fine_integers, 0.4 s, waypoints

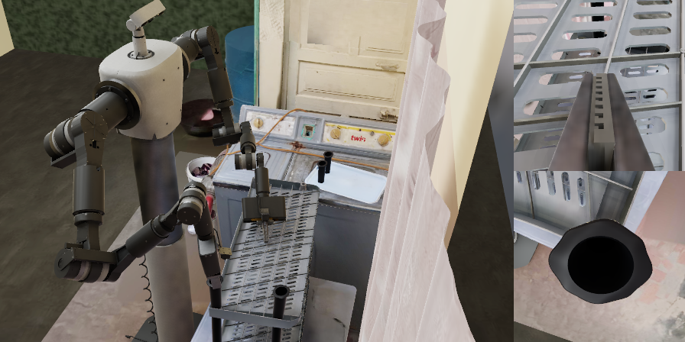R 492 -525 657, 12 6 -99, 49 -87 1, 79. L 530 -210 532, 34 -76 -56, -91 -41 -1, 0. Camera 963 -1469 1715, -29 77 -56, 94 35 0
49175,-52537,65705,-30088,-7906,-1960,7946,53013,-20978,53167,20080,-13061,10786,0

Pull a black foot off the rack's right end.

49175,-52537,63205,-30113,-7890,-1880,7074,52943,-20790,52967,20142,-13073,10708,0
